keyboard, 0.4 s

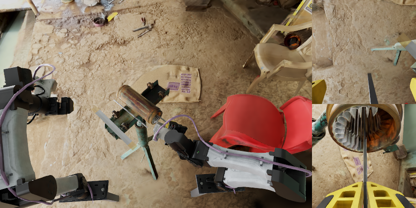R 51 734 335, -29 45 84, 40 -75 53, 4. L -396 591 342, -2 91 42, 100 0 7, 94. Camera 1583, -1 86 52, 100 1 0

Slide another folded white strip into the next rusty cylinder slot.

R> a4 w4 x1
